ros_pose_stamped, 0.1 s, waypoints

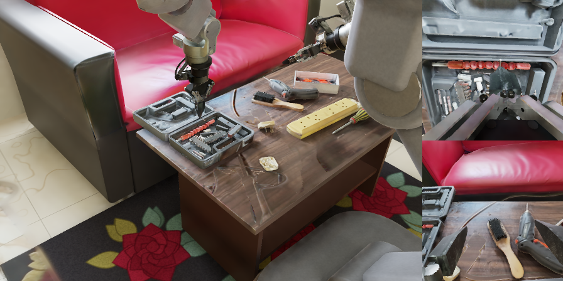R 423 -209 190, 81 13 -58, 16 -99 1, 88. L 509 85 54, 4 -2 -100, 10 -99 2, 1. Camera -305 683 705, 63 -50 -59, -62 -79 0
right_pose: {position: {x: 0.4233, y: -0.2087, z: 0.1905}, orientation: {x: -0.885, y: -0.075, z: -0.458, w: 0.033}}
right_gripper: {position: 0.0882}
left_pose: {position: {x: 0.5088, y: 0.0852, z: 0.0535}, orientation: {x: 0.998, y: 0.050, z: 0.021, w: 0.009}}
left_gripper: {position: 0.0007}

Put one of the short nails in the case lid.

left_pose: {position: {x: 0.5620, y: 0.1202, z: 0.0568}, orientation: {x: 0.988, y: 0.149, z: 0.046, w: 0.020}}
left_gripper: {position: 0.0000}
